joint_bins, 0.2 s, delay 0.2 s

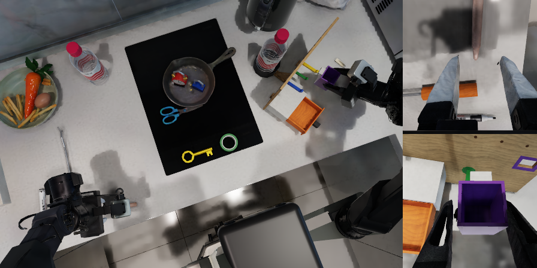R joints -37 99 -35 -27 58 -49, 353 -408 129, 73 44 -53, 57 -81 11, 40. L joints -4 97 -50 27 -3 99, 260 302 66, -2 -4 -100, -97 22 1, 35. Camera 230 24 906, 15 -6 -99, -38 -93 0

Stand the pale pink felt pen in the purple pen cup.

128 138 118 126 128 137 0 128 128 128 128 128 128 86
